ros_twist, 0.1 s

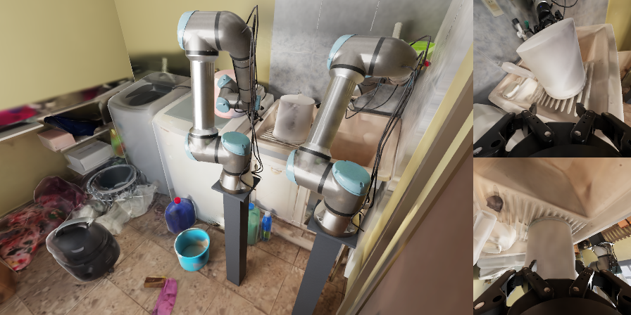R 586 29 971, -40 75 -53, -90 -43 8, 88. L 472 310 920, 51 -52 -68, -86 -37 -36, 88. Camera -656 -177 1442, 71 42 -56, 51 -86 0

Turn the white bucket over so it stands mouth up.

right_twist: {linear: {x: 0.004, y: 0.010, z: -0.050}, angular: {x: 0.10, y: 0.01, z: 0.03}}
right_gripper: {position: 0.088}
left_twist: {linear: {x: 0.000, y: 0.000, z: 0.000}, angular: {x: 0.00, y: 0.00, z: 0.00}}
left_gripper: {position: 0.088}
